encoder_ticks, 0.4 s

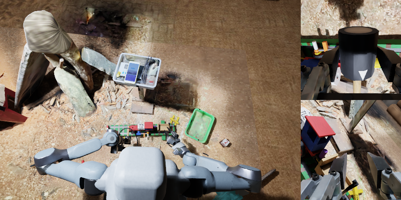R joints -55 20 -46 116 6 0 34, 348 -144 258, 79 48 -38, 61 -54 58, 32. L joints 38 -24 39 -124 63 -24 52, 263 158 195, 14 -24 -96, 4 97 -24, 50. Camera 25 -30 1568, 40 1 -92, 3 -100 0
1423,2272,1525,3363,2114,2051,2440,32,2481,1777,2494,633,2766,1772,2644,50

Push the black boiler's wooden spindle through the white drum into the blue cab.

1444,2237,1523,3347,2033,2090,2412,32,2446,1726,2482,619,2756,1750,2667,8
